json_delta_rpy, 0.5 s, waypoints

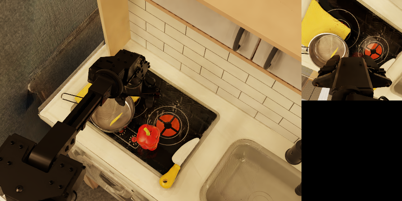R 326 57 92, 5 -3 -100, 50 -86 5, 46. Camera 62 -171 861, 33 24 -91, 59 -81 0

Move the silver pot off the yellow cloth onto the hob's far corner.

{"arm": {"position": {"x": -4.5, "y": 7.7, "z": -55.1}, "rotation": {"roll": 0.9, "pitch": 1.6, "yaw": 4.1}, "grip": 0.80}}
